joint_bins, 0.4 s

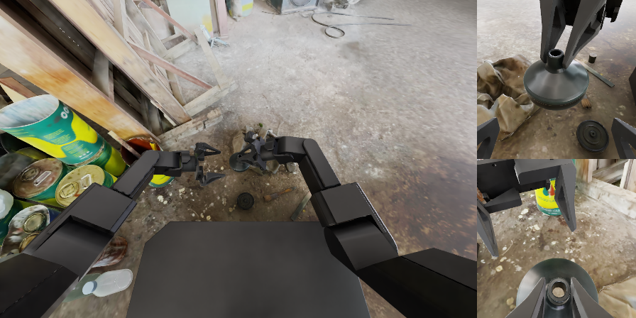R joints -19 6 15 -73 -10 67 31, 520 17 278, 15 83 -53, 98 -17 0, 22. L joints 19 -26 -28 68 8 -61 8, 504 95 256, 19 -92 -34, -98 -21 1, 99. Torso joints 315. Base. Camera 217 26 785, 50 0 -86, 0 -100 0

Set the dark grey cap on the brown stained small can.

128 128 128 128 128 128 128 0 129 130 125 126 125 125 130 254 128 128 128 128
